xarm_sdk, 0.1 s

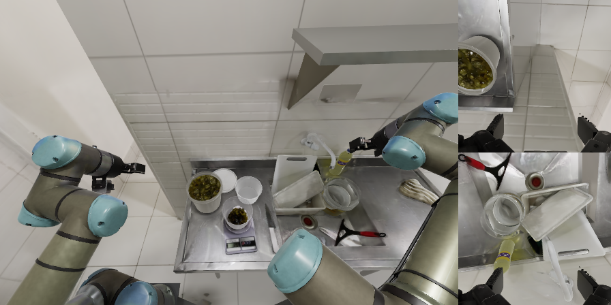R 433 -512 458, 42 -6 -91, 18 98 2, 88. L 378 396 437, 50 1 -87, -2 100 0, 88. Camera -45 7 966, 70 1 -72, -1 -100 -3
right.set_servo_cartesian([433.3, -512.4, 457.9, 178.7, 24.9, 169.2])
right.set_gripper_position(850)
left.set_servo_cartesian([378.1, 395.8, 437.0, -179.7, 30.0, -178.6])
left.set_gripper_position(850)

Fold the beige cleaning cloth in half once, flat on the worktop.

right.set_servo_cartesian([472.9, -616.4, 454.9, 178.2, 22.9, 160.5])
